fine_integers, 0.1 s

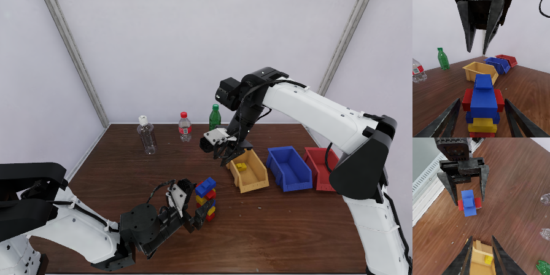R 272 -35 201, -20 42 -88, 81 58 9, 31. L 203 18 130, 70 -71 -4, -71 -70 0, 71. Camera -80 6 575, 77 0 -63, 0 -100 0
27228,-3485,20058,-12267,-24339,-4126,3112,20324,1795,12974,17934,-7450,17250,7091

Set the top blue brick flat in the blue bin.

24435,-1690,21253,-11153,-24277,-4173,3018,20323,1796,12990,17904,-7424,17264,7155
